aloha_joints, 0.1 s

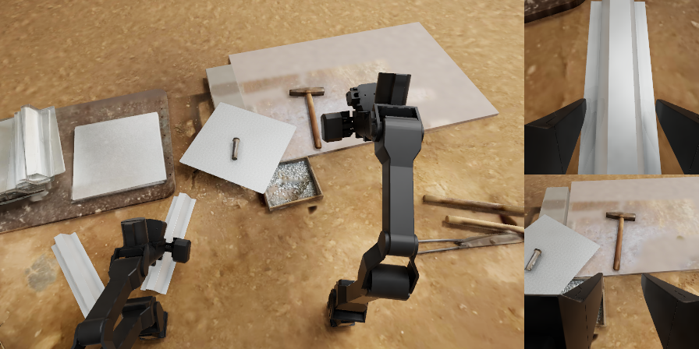R joints -10 85 102 -60 -11 -11, 388 -282 337, 74 8 -67, 11 -99 0, 34. L joints 4 55 13 -11 10 14, 235 235 14, 60 -14 -79, -23 -97 0, 62. Camera -119 -40 925, 53 -2 -85, -6 -100 -1
[0.065, 0.960, 0.227, -0.191, 0.178, 0.239, 0.72, -0.169, 1.489, 1.786, -1.050, -0.196, -0.190, 0.39]

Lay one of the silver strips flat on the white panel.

[0.062, 0.977, 0.214, -0.167, 0.175, 0.237, 0.72, -0.169, 1.489, 1.786, -1.050, -0.196, -0.189, 0.39]
